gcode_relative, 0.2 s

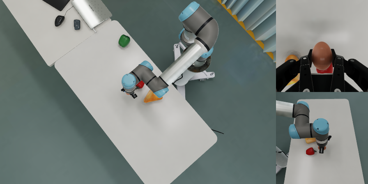R 569 230 101, 0 0 -100, 45 -89 0, 43. Camera 563 480 1413, -4 -18 -98, -99 14 1

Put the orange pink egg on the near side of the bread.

G91 G1 X-55.4 Y-5.6 Z0.2 A0.0 B0.0 C0.0 S2.0
